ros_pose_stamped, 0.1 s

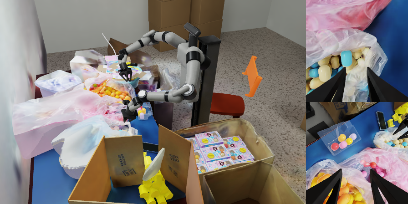R 390 -220 249, -10 68 -73, 67 59 46, 47. L 505 120 141, 18 -28 -94, -98 -4 -18, 36. Camera 856 1552 1296, -29 -77 -56, -94 35 0
right_pose: {position: {x: 0.3902, y: -0.2204, z: 0.2494}, orientation: {x: -0.316, y: -0.875, z: -0.324, w: 0.175}}
right_gripper: {position: 0.0468}
left_pose: {position: {x: 0.5053, y: 0.1201, z: 0.1412}, orientation: {x: 0.701, y: -0.693, z: 0.167, w: 0.037}}
left_gripper: {position: 0.0361}

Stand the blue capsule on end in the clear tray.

right_pose: {position: {x: 0.3901, y: -0.2205, z: 0.2495}, orientation: {x: -0.316, y: -0.874, z: -0.324, w: 0.175}}
right_gripper: {position: 0.0476}
left_pose: {position: {x: 0.5185, y: 0.1350, z: 0.1247}, orientation: {x: 0.708, y: -0.684, z: 0.172, w: 0.047}}
left_gripper: {position: 0.0356}
